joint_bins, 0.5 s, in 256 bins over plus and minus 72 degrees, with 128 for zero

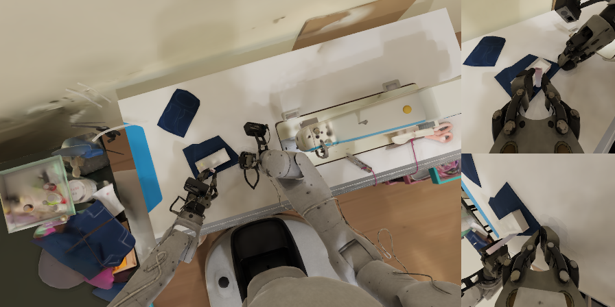R joints -73 -95 73 -82 -57 31 65, 411 11 10, 25 48 -84, -26 -80 -54, 0. L joints 61 -41 -13 -93 41 13 19, 394 113 58, 74 -59 -34, -62 -79 3, 11. Camera 370 56 1132, 6 -2 -100, -28 -96 0

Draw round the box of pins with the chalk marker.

128 128 128 128 128 128 128 0 134 137 122 128 128 120 133 0
